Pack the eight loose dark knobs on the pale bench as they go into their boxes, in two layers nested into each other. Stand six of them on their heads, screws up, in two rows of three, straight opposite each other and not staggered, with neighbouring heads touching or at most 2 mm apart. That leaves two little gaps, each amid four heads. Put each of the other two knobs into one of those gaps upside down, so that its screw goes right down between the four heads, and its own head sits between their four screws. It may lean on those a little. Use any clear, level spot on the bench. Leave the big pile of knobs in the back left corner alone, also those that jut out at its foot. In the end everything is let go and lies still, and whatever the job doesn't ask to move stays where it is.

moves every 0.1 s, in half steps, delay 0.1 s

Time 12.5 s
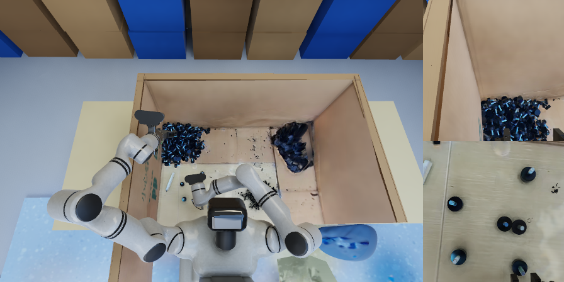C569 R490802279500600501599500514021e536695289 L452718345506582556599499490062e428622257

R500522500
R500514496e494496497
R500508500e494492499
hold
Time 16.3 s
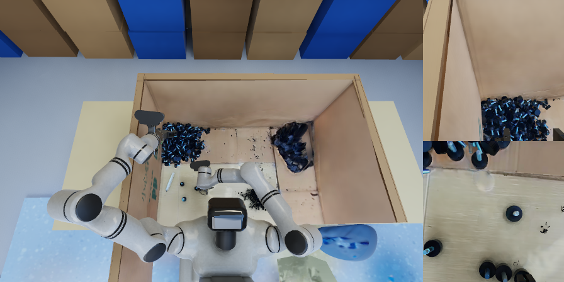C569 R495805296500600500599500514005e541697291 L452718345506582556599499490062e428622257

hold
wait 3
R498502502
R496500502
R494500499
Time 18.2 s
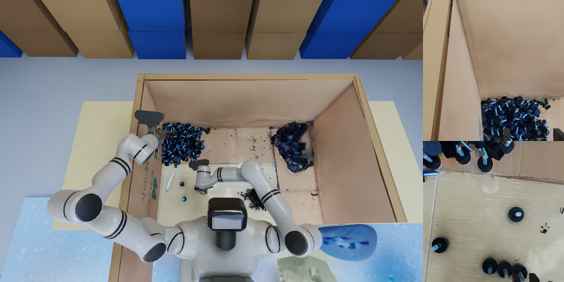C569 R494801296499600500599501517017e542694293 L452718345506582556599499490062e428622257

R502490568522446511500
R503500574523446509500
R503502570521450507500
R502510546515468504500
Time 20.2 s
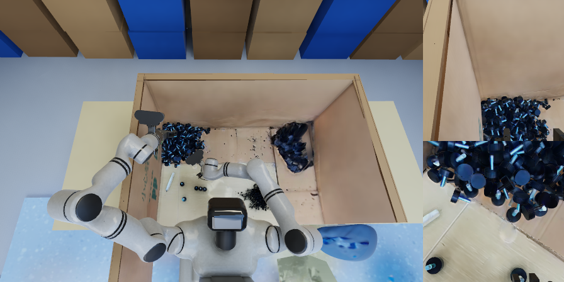C569 R491804319487598516579500561017e546697294 L452718345506582556599499490062e428622257

R496508499
R498504500
R498502500
hold
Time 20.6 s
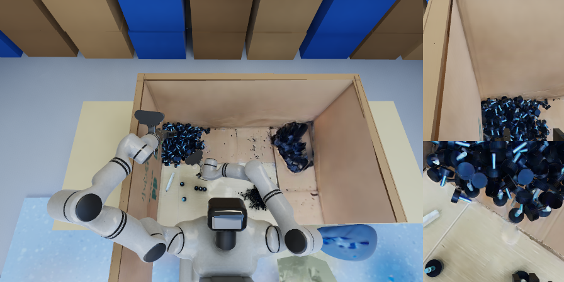C569 R490806319487598516579500561017e545699293 L452718345506582556599499490062e428622257

R498502500
hold
hold
R500500500500500500483
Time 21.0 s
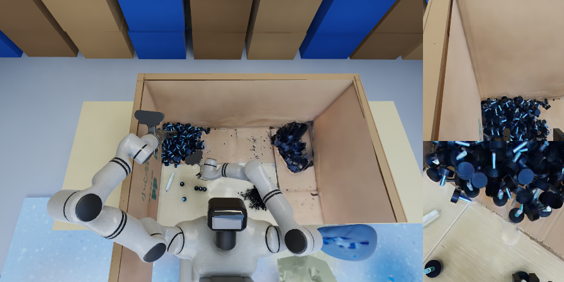C569 R490806319487598516579500561017e545699292 L452718345506582556599499490062e428622257

R500500500500500500483
R500500500500500500493
hold
hold
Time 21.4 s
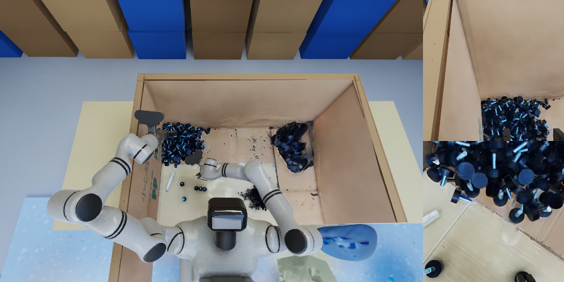C569 R490806319487598516579500561005e545698293 L452718345506582556599499490062e428622257

hold
R500490500
R500480500
R500462498
R501448494
R499458472
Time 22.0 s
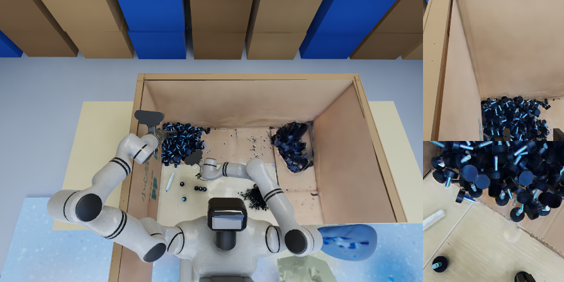C569 R489801317487598515579501561005e546696294 L452718345506582556599499490062e428622257

R498474454
R497490424
R495494410
R495498412
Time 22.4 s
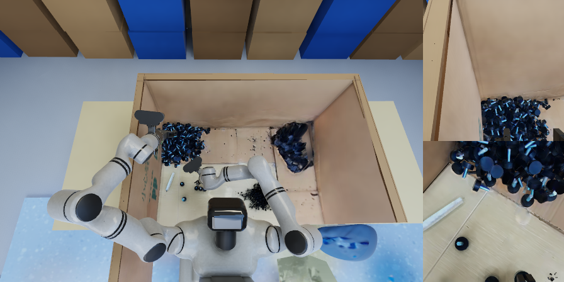C569 R489796304487598516580501560005e546691296 L452718345506582556599499490062e428622257

R494500422e484518488
R498500450e489518489
R498500464
R501500488
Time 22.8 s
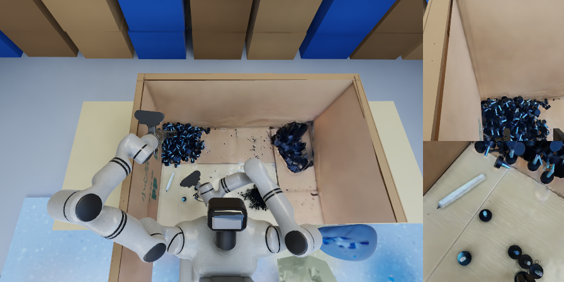C569 R488796290487598516579501561005e544693294 L452718345506582556599499490062e428622257

R500500496
hold
hold
R495508507
R491516509
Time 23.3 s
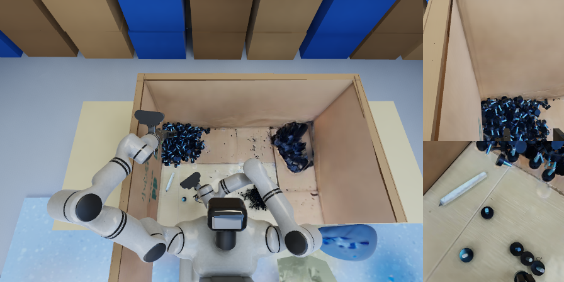C569 R488797289487598516579500561005e543693293 L452718345506582556599499490062e428622257

R495530505
R498542498
R500534496
R500520496
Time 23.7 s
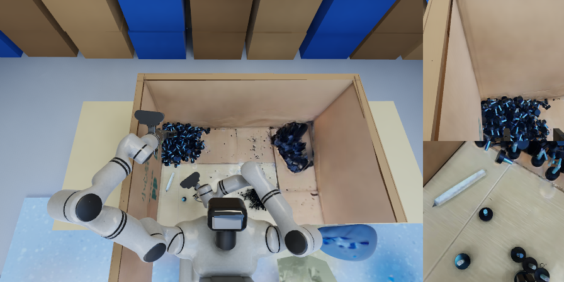C569 R487803290487598516579500561005e542697292 L452718345506582556599499490062e428622257

R500512498
R500510500
R498508500
R498504500
